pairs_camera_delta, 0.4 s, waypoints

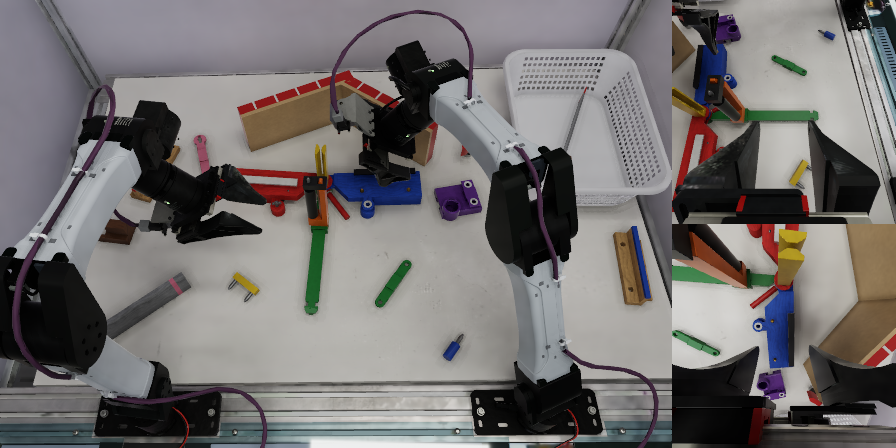R 81 -114 1016, -52 37 77, 0 -90 43, 80. L -128 -13 848, 66 41 63, -8 87 -49, 50. Camera 929, -3 -50 -87

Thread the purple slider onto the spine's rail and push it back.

R: position x=+11 y=+16 z=+22 rotation rx=-2.9 ry=+2.3 rz=-1.9 grip=-1 | L: position x=+0 y=+0 z=+0 rotation rx=-0.1 ry=+0.0 rz=-0.1 grip=+1
